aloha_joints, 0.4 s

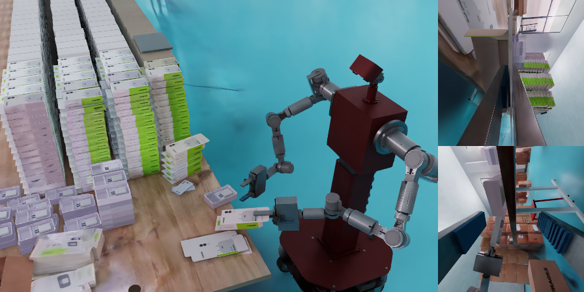R joints 154 -81 -65 74 133 88 -107, 485 -156 -22, 87 49 8, 4 9 -100, 73. L joints -121 -63 162 -101 -138 -38 7, 554 134 110, 87 -47 -15, 13 -8 99, 2. Torso joints 23. Base. Head 0 54. Camera 1166 1295 1339, -30 -77 -56, -93 36 0
[-2.112, -1.096, 2.820, -1.763, -2.407, -0.664, 0.114, 0.02, 2.691, -1.422, -1.135, 1.288, 2.326, 1.538, -1.874, 0.99, 0.023, 0.000, 0.000, 0.000, 0.000, 0.947]

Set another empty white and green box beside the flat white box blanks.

[-1.999, -1.265, 2.707, -1.722, -2.357, -0.723, 0.261, 0.02, 2.742, -1.372, -1.127, 1.354, 2.259, 1.488, -1.890, 1.00, 0.023, 0.000, 0.000, 0.000, 0.000, 0.946]
